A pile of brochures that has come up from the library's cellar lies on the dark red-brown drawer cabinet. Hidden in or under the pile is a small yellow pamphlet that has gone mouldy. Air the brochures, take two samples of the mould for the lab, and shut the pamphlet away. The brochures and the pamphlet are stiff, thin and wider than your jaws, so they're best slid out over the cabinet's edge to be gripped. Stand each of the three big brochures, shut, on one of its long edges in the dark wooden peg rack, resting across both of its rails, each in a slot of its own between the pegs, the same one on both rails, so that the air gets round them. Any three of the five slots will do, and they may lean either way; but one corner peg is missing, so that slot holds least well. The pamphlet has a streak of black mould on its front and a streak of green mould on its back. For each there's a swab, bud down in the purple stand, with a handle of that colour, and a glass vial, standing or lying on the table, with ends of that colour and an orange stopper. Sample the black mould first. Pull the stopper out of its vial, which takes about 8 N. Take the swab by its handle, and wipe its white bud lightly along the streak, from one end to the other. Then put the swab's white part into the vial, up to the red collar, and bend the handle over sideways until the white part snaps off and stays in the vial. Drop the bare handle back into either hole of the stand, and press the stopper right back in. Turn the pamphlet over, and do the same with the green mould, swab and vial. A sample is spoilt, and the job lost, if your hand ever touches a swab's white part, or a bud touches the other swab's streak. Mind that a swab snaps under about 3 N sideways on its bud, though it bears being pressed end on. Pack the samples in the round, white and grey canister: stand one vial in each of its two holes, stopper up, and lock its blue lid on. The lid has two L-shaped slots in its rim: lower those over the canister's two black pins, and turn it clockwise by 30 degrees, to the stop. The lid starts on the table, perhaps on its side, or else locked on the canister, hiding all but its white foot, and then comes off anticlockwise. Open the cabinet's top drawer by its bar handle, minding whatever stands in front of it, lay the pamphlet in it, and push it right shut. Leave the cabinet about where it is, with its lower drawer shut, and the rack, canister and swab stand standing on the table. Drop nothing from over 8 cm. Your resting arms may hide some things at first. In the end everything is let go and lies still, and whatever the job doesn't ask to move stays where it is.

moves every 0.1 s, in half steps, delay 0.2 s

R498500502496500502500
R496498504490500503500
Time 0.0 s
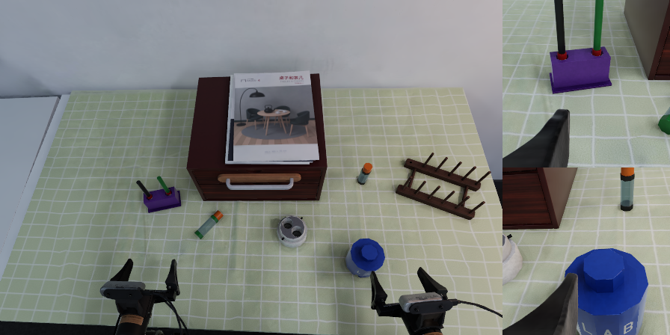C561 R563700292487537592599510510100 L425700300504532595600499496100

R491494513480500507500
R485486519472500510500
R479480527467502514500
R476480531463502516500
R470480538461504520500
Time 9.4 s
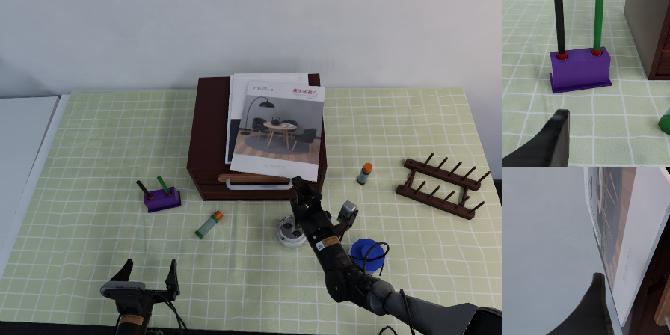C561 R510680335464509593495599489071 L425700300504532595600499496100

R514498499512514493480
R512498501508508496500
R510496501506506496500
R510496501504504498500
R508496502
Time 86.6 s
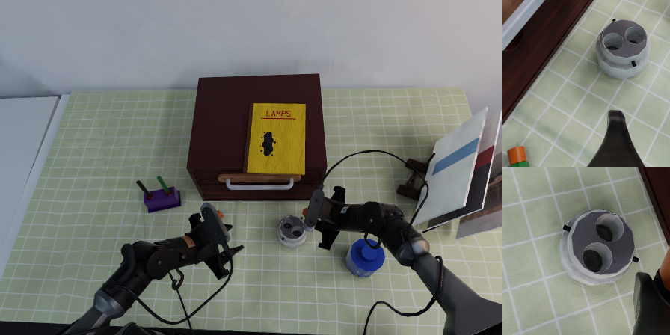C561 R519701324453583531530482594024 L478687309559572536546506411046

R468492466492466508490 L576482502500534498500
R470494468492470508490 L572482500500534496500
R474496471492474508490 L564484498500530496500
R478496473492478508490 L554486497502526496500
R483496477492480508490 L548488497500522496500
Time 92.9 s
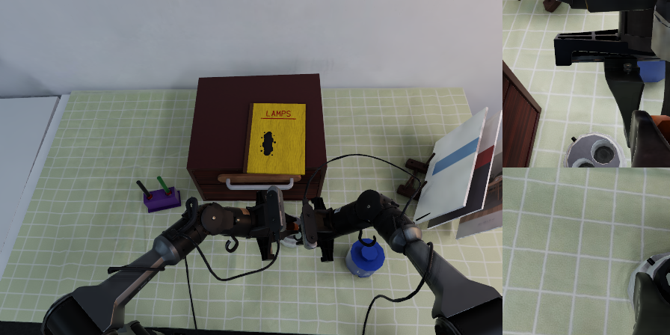C561 R511703312440580500492493599024 L510684314576564514507512401021

R514522497500500494490 L459462488498502502490
R512520499 L445460481496502506490
R510516501 L433472484494496508490
R510512501 L429482488493488510490
R506506502502500498490 L424506500491476513490
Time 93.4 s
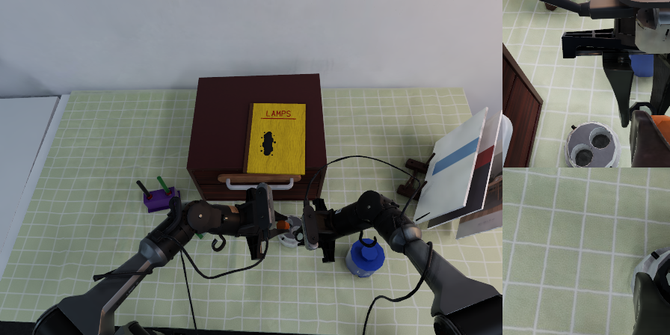C561 R512704312440580500492494599024 L504679312575565512507510401021

R502498502 L418530507489466513490
L440528505491474511490
R496490502504500502490 L441530511492470508490
R492484500504500504490 L435532518494462508490
R494484502 L445526515496468506490
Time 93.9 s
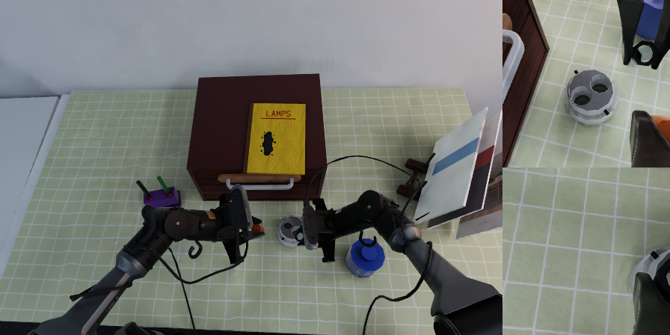C561 R512704312440580500491494599024 L490681312567572518521504402021

R490478503504500504490 L441530517494466506490
R488474501504500506490 L433534520494462506490
R488476499504500506490 L443526517496468504490
R488476499502500506490 L441530517496466506490
R488476499 L433534518496462506490
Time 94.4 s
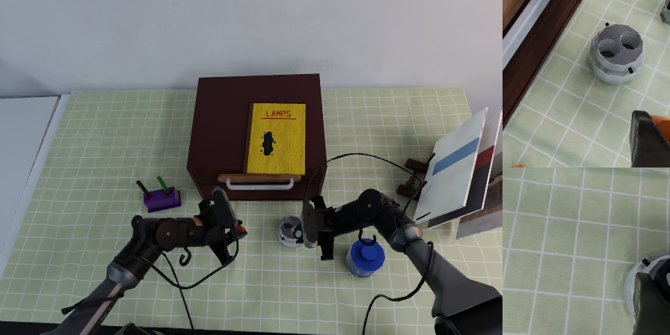C561 R511702313439579501492492599024 L479689314558576528543500410021

R490480499 L443526515498468504490
R492482496502500504490 L439528515496466506490
R494486496 L433532518496462506490
R496488496 L445526515498468504490
R498492498 L441530515498466504490
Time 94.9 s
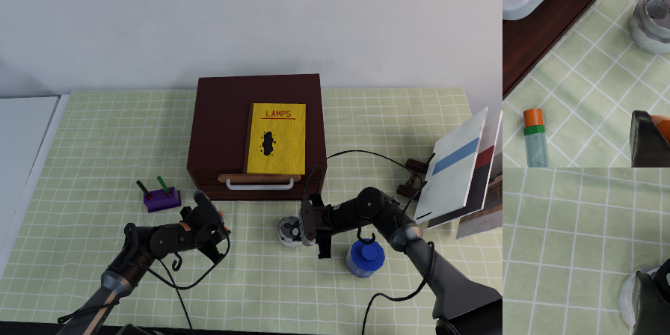C561 R509699314437577502492491599024 L468696317548580536562498421021

R498492498 L433534518496462506490
R498492498 L443526515498468504490
R498492498 L439528515496466504490
R498494496 L431534518496462506490
R498494496 L443528515496468504490
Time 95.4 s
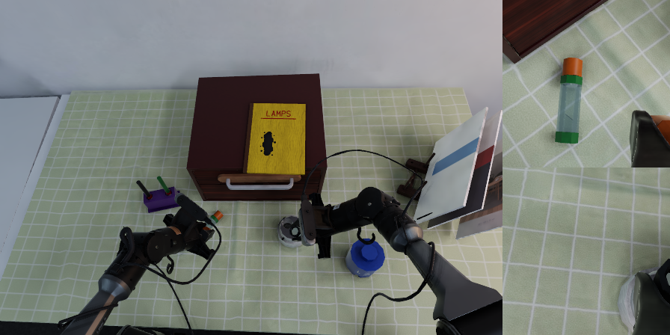C561 R509698314436577502492491599024 L456703319536584541578497438021

R498494496 L441534515494468504490
R500494498 L433542516492464504490
R500494498 L443536513494468504490
R500494498 L439538513494466504490
R500494498 L431542516492464506490
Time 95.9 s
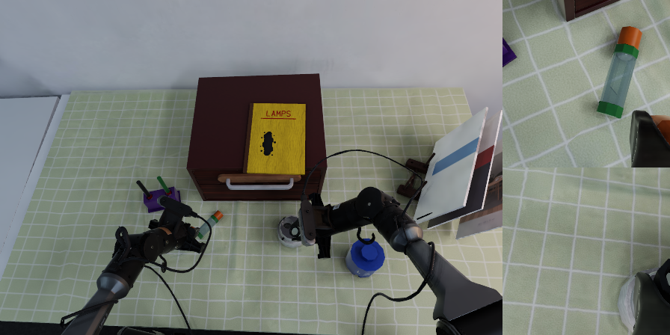C561 R509698314436577502492491599024 L445709322524586544591497458021

R500494498 L443536513494470504490
R500494498 L439538513492468504490
R500496498 L433542514492464504490
L441536511494468502490
L444536509494472504490
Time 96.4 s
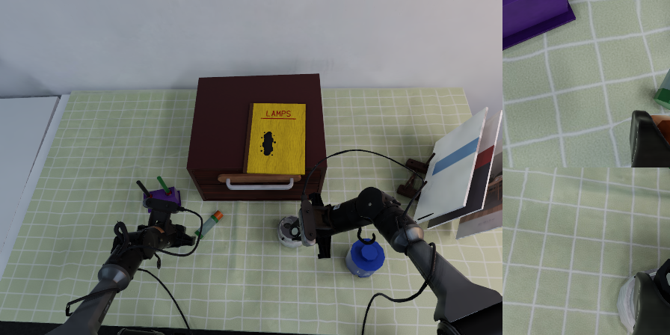C561 R509697313436577503492490599024 L433717325512589543598497479021

L448534509494474504490
L450534509494474502490
L464522506496484502490
L474522503498488502490
L478522503500492502490
